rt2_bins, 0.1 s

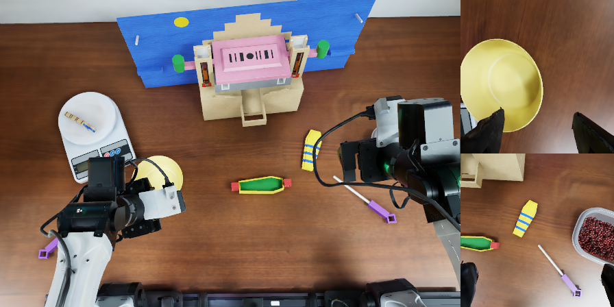R 274 -207 242, 52 8 -85, 16 -99 1, 94. L 209 214 97, 31 -22 -93, -93 -27 -25, 60. Camera 29 38 895, 35 1 -94, -1 -100 -1

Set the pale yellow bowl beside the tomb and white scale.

0 128 128 128 128 128 128 1 128 128 127 128 129 128 93
